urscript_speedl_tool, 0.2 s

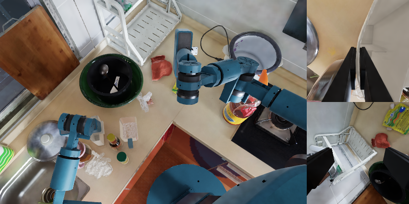R 95 672 499, 2 70 72, -2 72 -70, 72. L -293 963 257, -3 99 16, 99 0 16, 4. Camera 1074, 0 92 38, 100 0 0

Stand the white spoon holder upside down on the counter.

speedl(in_tool([0.000, 0.000, 0.000, 0.00, 0.00, 0.00]), a=5) # right
rq_move(0) # right
speedl(in_tool([0.013, -0.003, -0.046, 0.00, 0.00, 0.00]), a=5) # left
rq_move(255) # left
